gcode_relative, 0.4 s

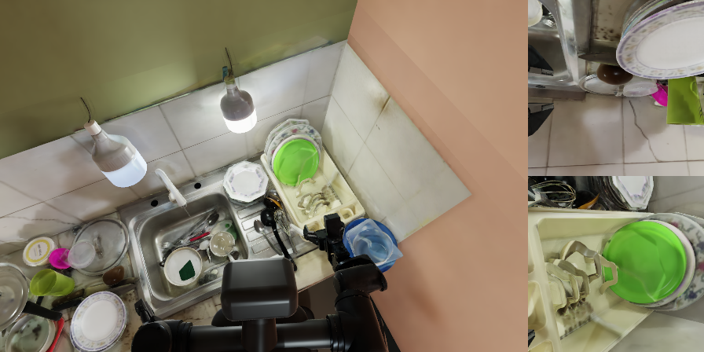R 357 -229 159, 80 12 -58, 16 -99 1, 107. L 106 410 117, 76 60 -25, 20 16 97, 27. Camera 15 -22 1194, 47 -1 -88, -5 -100 -2

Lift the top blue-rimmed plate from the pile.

T2 G91 G1 X-41.6 Y22.7 Z-16.3 A-2.4 B0.4 C12.8 S27.8
